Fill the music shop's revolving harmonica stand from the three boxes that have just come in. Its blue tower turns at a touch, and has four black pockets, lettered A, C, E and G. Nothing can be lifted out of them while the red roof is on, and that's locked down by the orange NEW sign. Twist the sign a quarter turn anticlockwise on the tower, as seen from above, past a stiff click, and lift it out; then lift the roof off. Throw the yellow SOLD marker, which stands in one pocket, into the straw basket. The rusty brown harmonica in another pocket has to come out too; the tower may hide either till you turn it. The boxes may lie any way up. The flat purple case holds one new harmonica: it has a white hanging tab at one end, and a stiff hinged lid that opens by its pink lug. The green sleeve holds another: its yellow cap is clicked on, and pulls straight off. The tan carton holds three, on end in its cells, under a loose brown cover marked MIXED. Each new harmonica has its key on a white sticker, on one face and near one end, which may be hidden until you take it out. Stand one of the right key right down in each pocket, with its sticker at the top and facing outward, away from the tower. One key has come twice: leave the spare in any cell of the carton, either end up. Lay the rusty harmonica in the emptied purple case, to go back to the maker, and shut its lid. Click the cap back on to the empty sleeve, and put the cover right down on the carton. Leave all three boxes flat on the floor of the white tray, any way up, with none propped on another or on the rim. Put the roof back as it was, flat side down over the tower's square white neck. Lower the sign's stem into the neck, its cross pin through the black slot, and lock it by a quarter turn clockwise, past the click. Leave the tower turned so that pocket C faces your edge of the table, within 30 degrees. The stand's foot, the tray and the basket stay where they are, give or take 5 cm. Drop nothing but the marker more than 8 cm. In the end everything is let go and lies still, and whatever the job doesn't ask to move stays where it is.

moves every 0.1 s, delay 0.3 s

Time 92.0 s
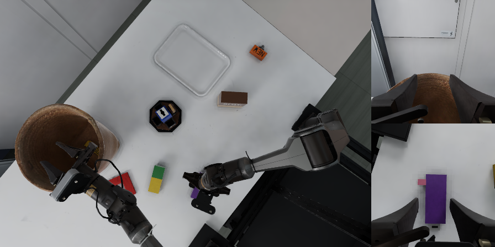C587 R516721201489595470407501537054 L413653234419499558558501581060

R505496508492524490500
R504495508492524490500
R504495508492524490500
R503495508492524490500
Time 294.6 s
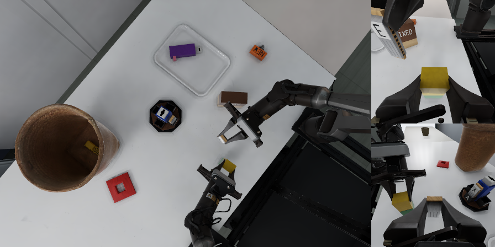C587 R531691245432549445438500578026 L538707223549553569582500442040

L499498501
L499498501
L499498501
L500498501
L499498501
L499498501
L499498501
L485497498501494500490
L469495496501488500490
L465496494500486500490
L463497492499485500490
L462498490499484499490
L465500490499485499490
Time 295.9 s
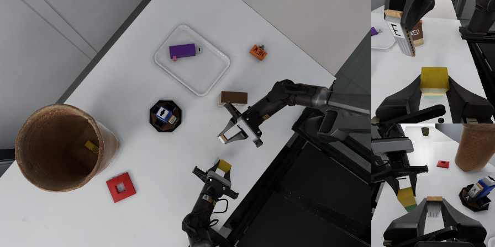C587 R531691245432549445438500578026 L532706223543552574586502449040

L463500490499485499490
L461499490499484499490
L464498491499485499490
L464498491499485499490
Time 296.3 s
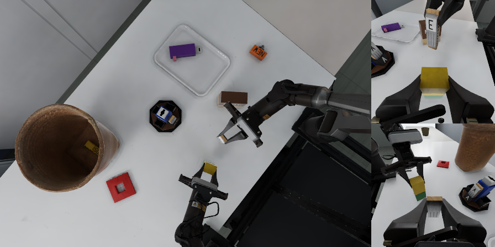C587 R531691245432549445438500578026 L520705221530552580593502464040

L462499490499484499490
L464499491500485499490
L462498491500484499490
L459496492500483499490
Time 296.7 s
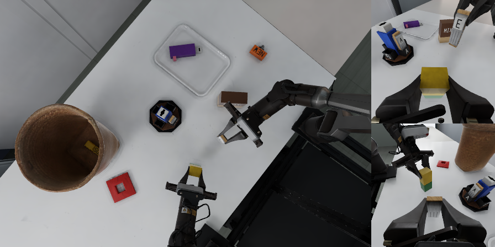C587 R531691245432549445438500578026 L507704219515552584598502481040

L461496493500483500490
L461495494501484500490
L464494494501485500490
L467494495501486500490
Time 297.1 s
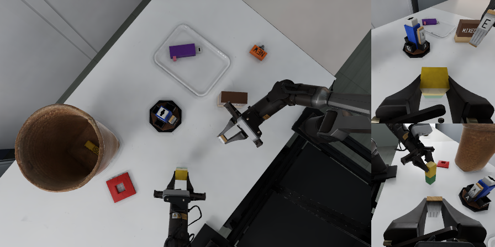C587 R531691245432549445438500578026 L495704216501553585600501498040

L472496495501488499490
L480497496501491499490
L484501497501493499490
L486505498500495500490
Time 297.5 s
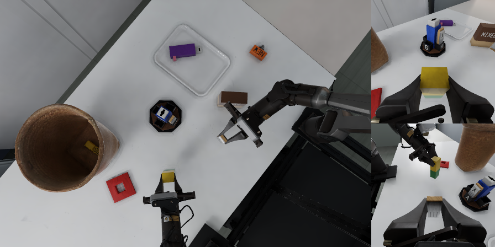C587 R531691245432549445438500578026 L485702214488553584599502513040

L487506498500495500490
L488507498500496500490
L489506498500496500490
L489506498500496500490
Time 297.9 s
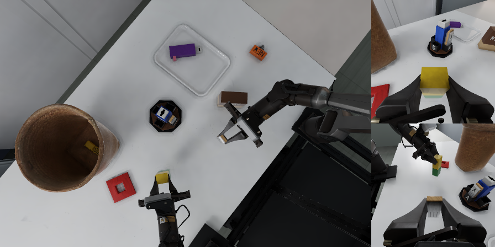C587 R531691245432549445438500578026 L481702213483553583598501520040

L490506499500496500490
L492504499
L494502499
L496501500
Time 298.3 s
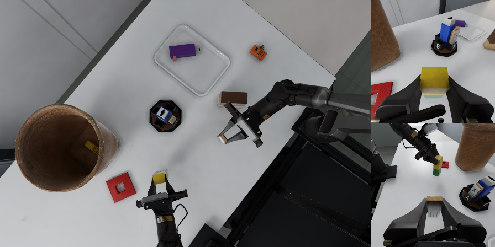C587 R531691245432549445438500578026 L478704213480553582597501523040

L497501500
L497501500
L497501500
L497501500
L497501500
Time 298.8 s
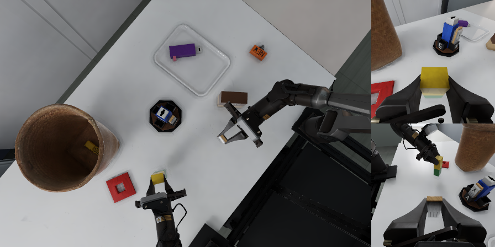C587 R531691245432549445438500578026 L477705212479553582597501525040

L497501500
L497502499
L498502499
L498501499
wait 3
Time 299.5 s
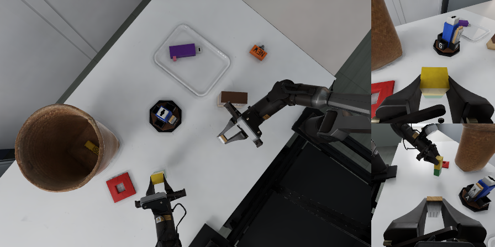C587 R531691245432549445438500578026 L477705212479553582597501525040

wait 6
L500505501
L500510501
L501511501
L502511500
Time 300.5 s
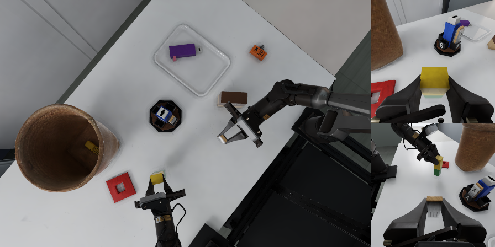C587 R531691245432549445438500578026 L476706212478553582597501525040

L504509500
L504509500
L504509500
L505510500
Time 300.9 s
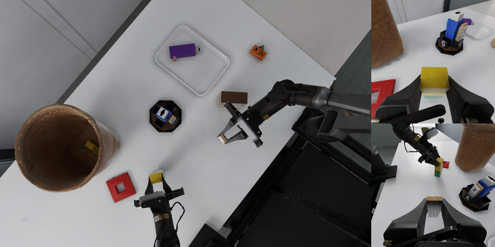C587 R531691245432549445438500578026 L475709212477553582597502526040

L505508500
L506505500
L505502500
L506502500
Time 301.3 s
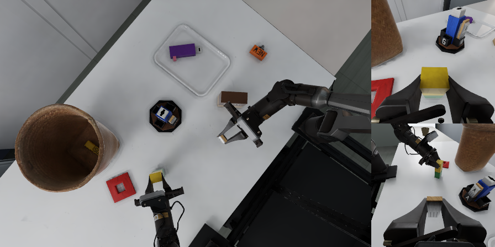C587 R531691245432549445438500578026 L475711212477553582597502526040

L506502500
L506502500
L506501500
L506501500
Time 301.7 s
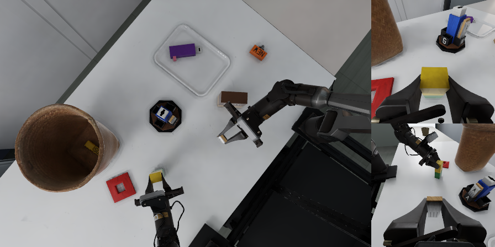C587 R531691245432549445438500578026 L475712212477553582596502526040

L506501499
L505501499
L506501500
L506501500
L506501500
L506501500
R490495509504503506490 L506501500500502499524
R480489518509507511490 L506501500500502499524
R473485526515510514490 L506501500500501500519
R472483530517512514490 L505502499
R475481531519512513490 L507495486
R477479531519512513490 L510487474
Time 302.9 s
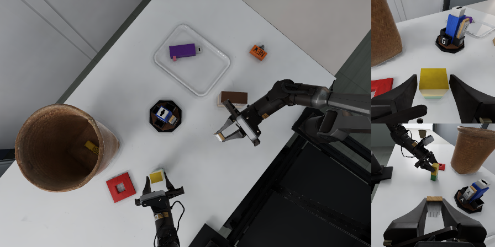C587 R527689248426546450441493581026 L475712213477552582597502526062

R481478530519512511490 L508474474501505502480
R484478529519511510490 L506467479503508504480
R489482522515509507490 L505471486503509504491
R492482523515509506490 L508467495506511506500
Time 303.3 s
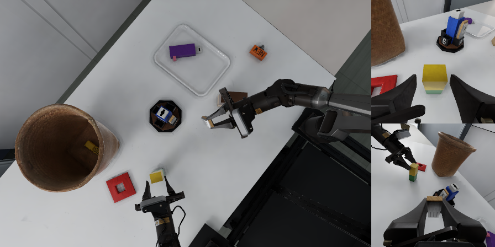C587 R519685259415543470455471584026 L475708208476551582596503526057

R493481525516511505490 L512463501508513509500
R495484521514509503490 L512470503507511508500
R498485521514509501490 L518472505508512508500
R500485522515510500490 L525472507508513509500
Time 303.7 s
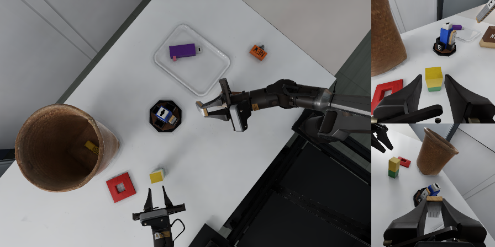C587 R515680267409541487468454583026 L477698204482545587598507517043

R500486519514509499490 L523475507507511509500
R503489517513508497490 L529478508507511509500
R506491516512508495490 L534480509507512509500
R508492515512507493490 L539482510507512508500
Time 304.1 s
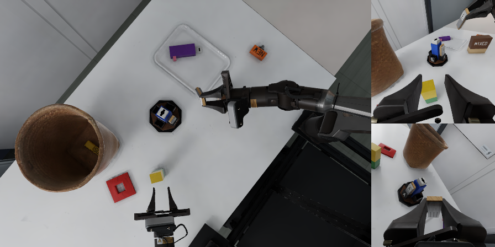C587 R513677275409541504477441578026 L482688206490535593599515505043

R510495509511505491490 L541484510508512508500
R512498502508503489490 L542486510508511507500
R514500498507501488490 L543486511508510507500
R511498498505500491490 L533490508506507505500
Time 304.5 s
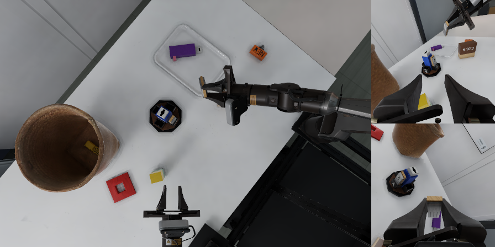C587 R515677281413546518479433572026 L492681209499526597597525494043

R511499492503496490490 L532492508505506504500
R512500485501494489490 L535494509505506505500
R513501479501491488490 L540495510505507506500
R511500482500493491490 L530498507503504505500
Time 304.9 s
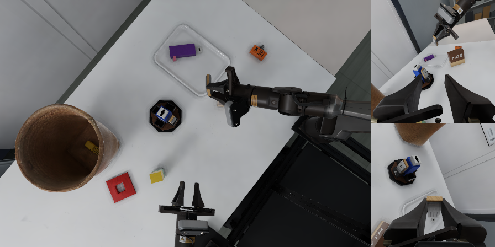C587 R519678282420555523473432568026 L505676212509518598593534485043

R510499479500491493490 L529500507503503504500
R510498475499490493490 L533501509503503503500
R511498471499487492490 L538502510503504504500
R509497477499490494490 L527502507502502503500
